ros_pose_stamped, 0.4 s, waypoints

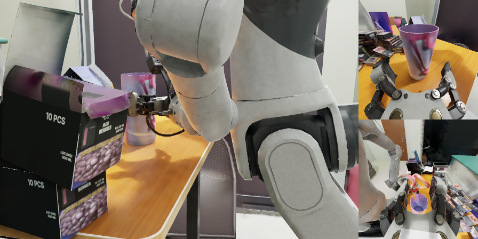R 305 -31 359, 1 100 -1, 100 -1 4, 55. L 271 34 125, 77 -64 0, -64 -77 0, 119. Camera -34 892 269, 24 -95 -21, -97 -25 0
right_pose: {position: {x: 0.3050, y: -0.0315, z: 0.3589}, orientation: {x: -0.493, y: -0.511, z: -0.511, w: 0.485}}
right_gripper: {position: 0.0545}
left_pose: {position: {x: 0.2705, y: 0.0342, z: 0.1250}, orientation: {x: 0.664, y: -0.241, z: 0.665, w: 0.243}}
left_gripper: {position: 0.1194}

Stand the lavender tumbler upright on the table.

right_pose: {position: {x: 0.3029, y: -0.0312, z: 0.3598}, orientation: {x: -0.491, y: -0.511, z: -0.509, w: 0.488}}
right_gripper: {position: 0.0302}
left_pose: {position: {x: 0.2552, y: 0.0468, z: 0.1452}, orientation: {x: 0.664, y: -0.239, z: 0.665, w: 0.243}}
left_gripper: {position: 0.1203}
